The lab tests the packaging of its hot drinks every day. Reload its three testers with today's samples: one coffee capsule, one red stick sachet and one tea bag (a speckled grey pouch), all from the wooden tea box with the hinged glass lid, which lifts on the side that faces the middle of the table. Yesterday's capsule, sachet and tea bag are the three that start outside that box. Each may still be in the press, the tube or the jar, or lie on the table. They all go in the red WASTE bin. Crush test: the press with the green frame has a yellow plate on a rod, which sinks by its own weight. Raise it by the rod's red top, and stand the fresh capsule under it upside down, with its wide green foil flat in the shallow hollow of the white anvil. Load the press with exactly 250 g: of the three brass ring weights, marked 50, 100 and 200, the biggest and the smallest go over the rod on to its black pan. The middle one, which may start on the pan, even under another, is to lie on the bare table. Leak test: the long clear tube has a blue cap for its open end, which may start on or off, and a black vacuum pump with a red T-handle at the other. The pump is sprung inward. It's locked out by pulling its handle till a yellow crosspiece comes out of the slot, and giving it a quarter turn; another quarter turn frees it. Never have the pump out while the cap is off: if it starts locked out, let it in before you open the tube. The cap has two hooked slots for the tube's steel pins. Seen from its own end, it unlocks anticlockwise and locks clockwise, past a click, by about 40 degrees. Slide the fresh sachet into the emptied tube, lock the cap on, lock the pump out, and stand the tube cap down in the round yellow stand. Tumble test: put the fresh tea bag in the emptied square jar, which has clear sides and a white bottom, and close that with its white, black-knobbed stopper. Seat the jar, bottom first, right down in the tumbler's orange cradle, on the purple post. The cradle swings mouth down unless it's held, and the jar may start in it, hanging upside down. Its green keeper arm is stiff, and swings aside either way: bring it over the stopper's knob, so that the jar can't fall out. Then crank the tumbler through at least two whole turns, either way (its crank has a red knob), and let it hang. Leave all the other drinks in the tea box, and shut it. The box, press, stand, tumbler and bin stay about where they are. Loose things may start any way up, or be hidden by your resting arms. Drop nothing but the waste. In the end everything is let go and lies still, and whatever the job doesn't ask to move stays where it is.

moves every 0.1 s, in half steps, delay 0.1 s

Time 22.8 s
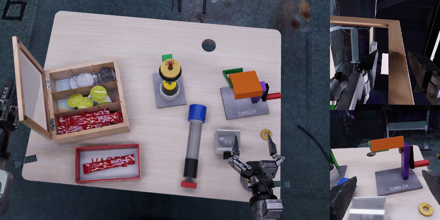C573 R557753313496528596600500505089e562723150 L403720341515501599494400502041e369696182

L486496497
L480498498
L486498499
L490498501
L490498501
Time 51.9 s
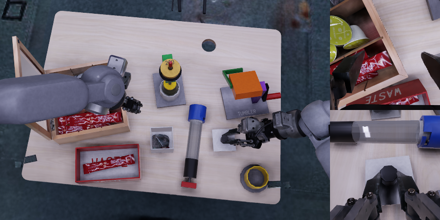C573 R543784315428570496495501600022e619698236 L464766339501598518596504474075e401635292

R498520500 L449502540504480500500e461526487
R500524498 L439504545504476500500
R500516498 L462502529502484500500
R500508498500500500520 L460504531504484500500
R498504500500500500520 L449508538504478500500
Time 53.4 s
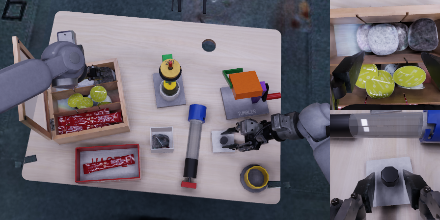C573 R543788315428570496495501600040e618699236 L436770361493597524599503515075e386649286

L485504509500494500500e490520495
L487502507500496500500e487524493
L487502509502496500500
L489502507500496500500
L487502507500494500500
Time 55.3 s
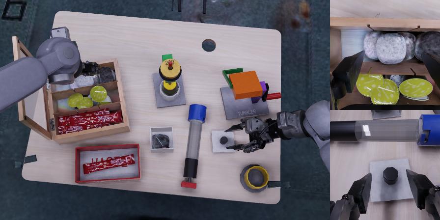C573 R545781315428569495495502600059e620697235 L432770364492597525598503521075e384654285

R442466501499500514520
R454482498499500510509
R452484498501498512500
R438478501499500516500
R428476498499498518500
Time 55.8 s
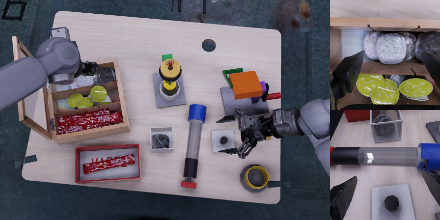C573 R534775315421562495495502600088e619698235 L432770364492597525598503521075e384654285

R428482498499498518500
R426486502499500518500
R430488502499500516500
R438492503499498516500
R446496504499498514500
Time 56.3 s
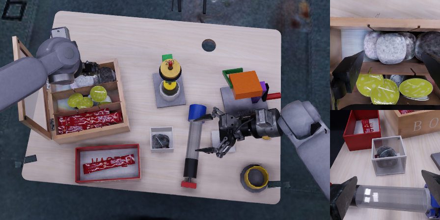C573 R517771315413549495495501600088e615704238 L432770364492597525598503521075e384654285

R456500504499500510500
R464498503501500508500
R470498502501500508500
R480498502
R484500501
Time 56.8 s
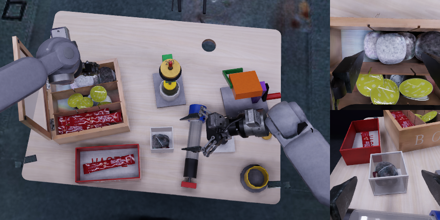C573 R508771316410542494494501600088e611708240 L432770364492597525598503521075e384654285

R484498503500500504500
R482498501
R482500501498500506500
R482498501e486516501
R484500501
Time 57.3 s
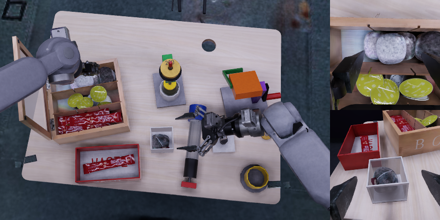C573 R504771316408540494494501600088e609710241 L432770364492597525598503521075e384654285

R490498501
R496498500
hold
hold
R488512497500500502500
R475526492
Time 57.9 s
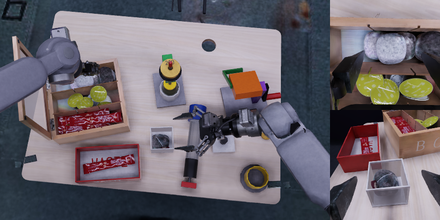C573 R503771317408539494494501600088e608712241 L432770364492597525598503521075e384654285

R471534490
R473532492500502502500
R484518497
R486518495
R484516499
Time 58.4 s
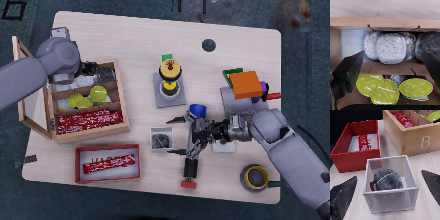C573 R497777315408538496496501600088e605715241 L432770364492597525598503521075e384654285

R484518497
R490512497
R490510499
R490510499
R488512499
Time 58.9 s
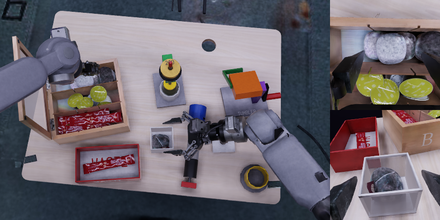C573 R495780315408538496496501600088e603717242 L432770364492597525598503521075e384654285

R488514499
R490510499
R494504498500498500460
R498502498500498500460
R498500500500500500460
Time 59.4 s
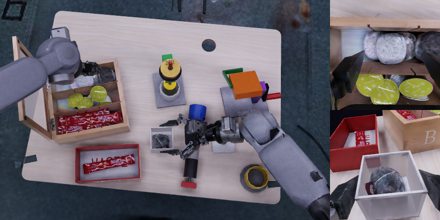C573 R493782315408538495495501600075e601718242 L432770364492597525598503521075e384654285

R498500500500500500460
R498500500500500500460
R500500498500500500460
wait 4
R500474500
R500448500
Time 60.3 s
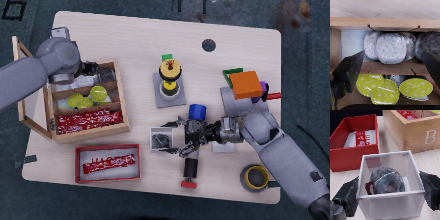C573 R493782315408538495495502600070e601718242 L432770364492597525598503521075e384654285

R494432502498502502490
R488430503494506504490
R477442494487516507490
R471452490479522510490
R466464479473522510490
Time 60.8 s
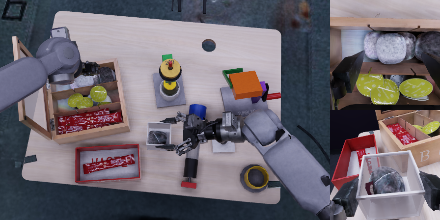C573 R490768314406535500504510599070e606715239 L432770364492597525598503521075e384654285

R464464481475524510490
R462466479475524510490
R462468477473522510490
R458472477473522510490
R458472477475524510490e484532453
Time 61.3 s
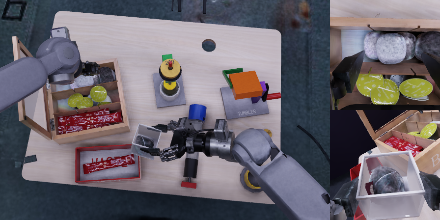C573 R481761310406530514525536590070e607718229 L432770364492597525598503521075e384654285

R454474476475524512490e478536452
R450472476475524514490
R452476476473522512490
R452474474473522512490
R452472478475524512490
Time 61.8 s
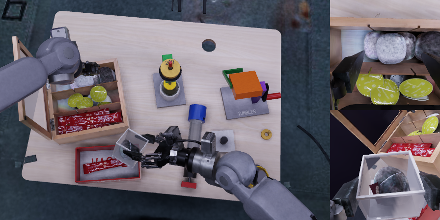C573 R471757305408528529540559571070e602725218 L432770364492597525598503521075e384654285

R450472476475524512490e471526468
R450472476473524512490e470524474
R450472474475522512490
R448476474475524512490
R450480476473524512490
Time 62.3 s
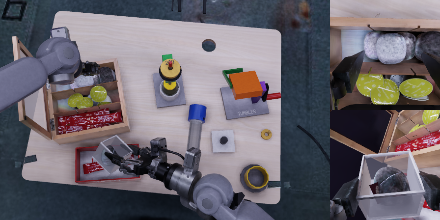C573 R460753300415530543548576544070e593733210 L432770364492597525598503521075e384654285

R450486476473524514490e439532463
R452494478475524514490e435530461
R466498481485512509490
R469496484483512511490
R475502492479518512490
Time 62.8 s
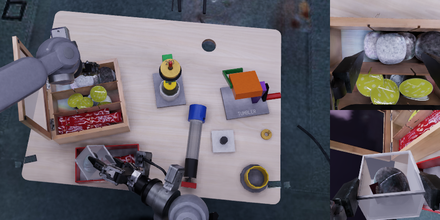C573 R450752296421533552547586518070e579740201 L432770364492597525598503521075e384654285

R473498488483512511490
R486498495481510516490
R494500502476512524490
R498504504474512526490
R500506504474512526490
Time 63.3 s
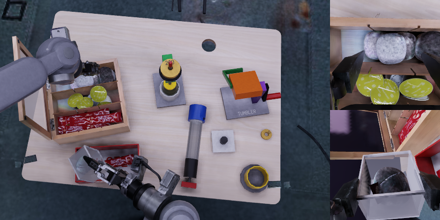C573 R446752294422531554535594495070e571742194 L432770364492597525598503521075e384654285

R500504506474514526490e491500483
R500506506474514526490e493500487
R500506504476510524490
R500506504474512524490
R501504508474512526490
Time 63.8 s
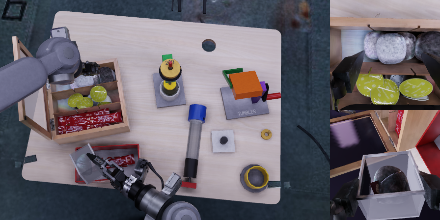C573 R445753294421526555511595470070e569741188 L432770364492597525598503521075e384654285

R500504506474512526490e493498487
R502506506474512526490e497498492
R500506502474512526490
R500508504474510524490
R500502504485506513490e509500507 Le498500498
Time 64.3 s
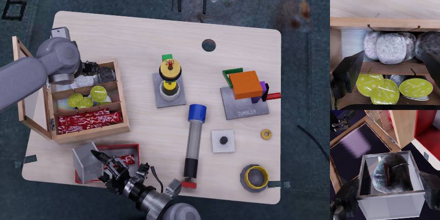C573 R445754295420521557485584448070e565741184 L432770364492597525598503521075e384654285

R502502506485506513490e515500513
R500498504478506522490
R502500506474508524490
R503502508474508524490e498500500
R502502506485504515490e520500518 Le500498500
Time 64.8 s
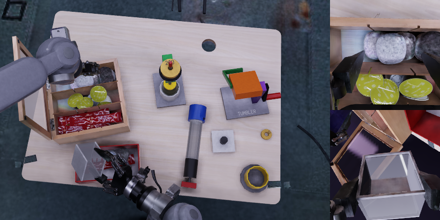C573 R445754295420518558467567434070e565741183 L432770364492597525598503521075e384654285

R502504506485504513490
R502500504476506520490
R500500504485504513490e509500507 Le500498500
R502500506485504515490e506500505
R500500504489502511490e511500511 Le500500500
